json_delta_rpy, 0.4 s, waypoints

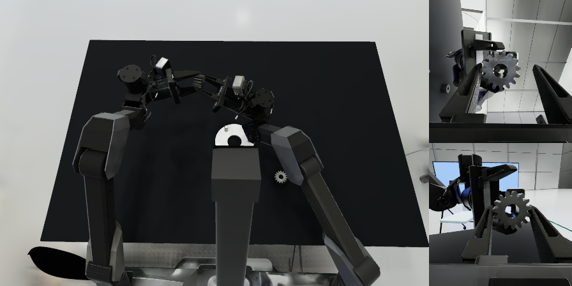R 503 96 225, 25 86 44, 96 -27 -2, 42. L 499 102 238, 24 -97 5, 3 6 100, 61. Camera 19 33 923, 39 2 -92, 2 -100 -2

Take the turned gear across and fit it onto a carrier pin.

{"right": {"position": {"x": -27.4, "y": -65.8, "z": -15.8}, "rotation": {"roll": -21.6, "pitch": 9.9, "yaw": -7.8}, "grip": 0.30}, "left": {"position": {"x": 11.0, "y": 36.1, "z": -3.5}, "rotation": {"roll": 0.2, "pitch": 0.8, "yaw": 0.1}, "grip": 0.67}}
